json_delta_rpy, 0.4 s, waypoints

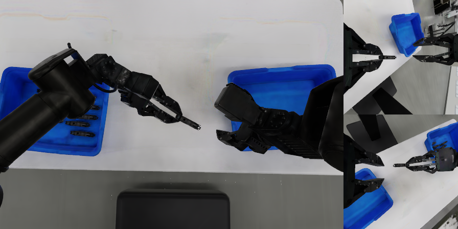R 372 -128 179, 16 29 -94, 87 -50 -1, 40. L 404 -1 117, -34 -69 -64, -89 45 -1, 13. Camera 300 8 851, 14 0 -99, 2 -100 0

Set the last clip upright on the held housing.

{"right": {"position": {"x": -3.0, "y": -22.8, "z": 16.5}, "rotation": {"roll": 0.1, "pitch": -0.2, "yaw": -0.2}}, "left": {"position": {"x": -5.9, "y": 51.0, "z": 1.6}, "rotation": {"roll": 1.4, "pitch": -0.6, "yaw": 2.7}, "grip": 0.00}}
